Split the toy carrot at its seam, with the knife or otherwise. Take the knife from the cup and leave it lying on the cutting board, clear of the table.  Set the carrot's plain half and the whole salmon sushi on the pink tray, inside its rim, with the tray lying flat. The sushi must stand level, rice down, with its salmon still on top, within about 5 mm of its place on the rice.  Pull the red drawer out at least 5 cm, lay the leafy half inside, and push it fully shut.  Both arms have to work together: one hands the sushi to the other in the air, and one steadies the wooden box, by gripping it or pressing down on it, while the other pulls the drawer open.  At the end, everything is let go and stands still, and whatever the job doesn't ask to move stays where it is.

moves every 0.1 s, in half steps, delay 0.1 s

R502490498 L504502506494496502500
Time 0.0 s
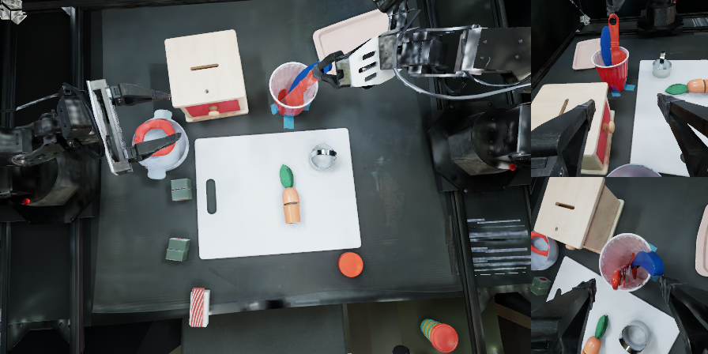C582 R526629314439572533577542549063 L461629292594521528526508404063

R506482496 L507504515486492503500
R497460490 L514506529470484506484
R483438485504498502500 L521502546457476507484
R449428476506498502494 L522506564443466508475
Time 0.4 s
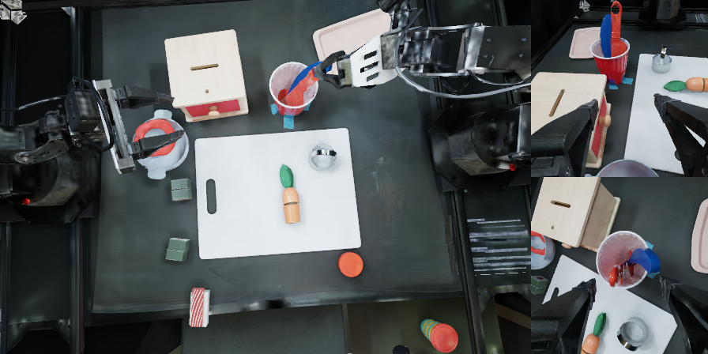C582 R527626313442574533578540548063 L463632295590531530533495406049

R426430471506498500494 L523508570433462509483
R400462467502504498492 L523506572429458507475
R386490466498510496495 L523506572429458505483
R386528468496516494493 L521504570430458503482
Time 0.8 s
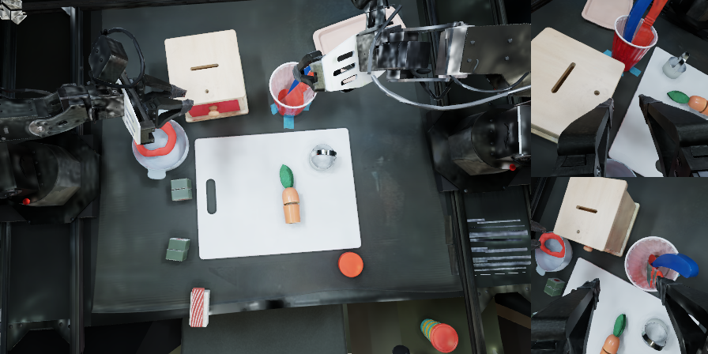C582 R512621308444576535580538546054 L466636305579551532555462426017

R390550468494520494495 L519504569430458503490
R398568471492522495495 L515508569430458501490
R404578473492524495500 L513512567430458501500
R407582478494526498500 L510510561436462500500
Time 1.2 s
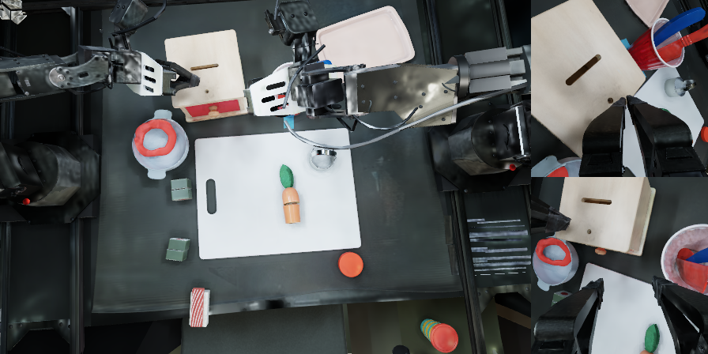C582 R494636303455581537588534532047 L469641315569568524571439465000

R409584482498526500500 L508508555444466500500
R417572486500522504500 L505502542460474497500
R426562493502518504500 L504496532474482498500
R444536498504512506500 L502488524488490497500
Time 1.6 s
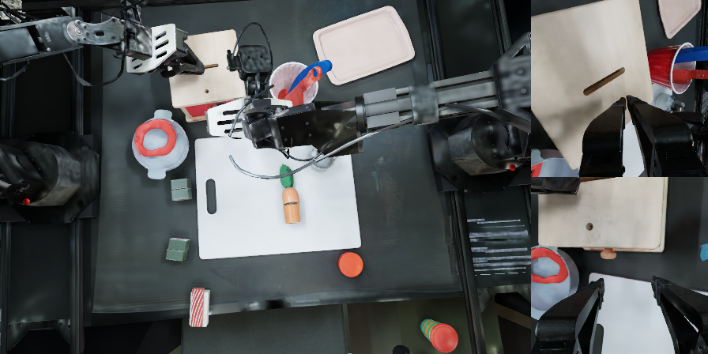C582 R481654300462583542593533518047 L470645321564575514576435495000

R458518499504508506500 L503484518496494496500
R474494500502504506500 L503482516500496494500
R484480501502502506500 L503482514502496496500
R488472499502500506500 L501480514504496496500
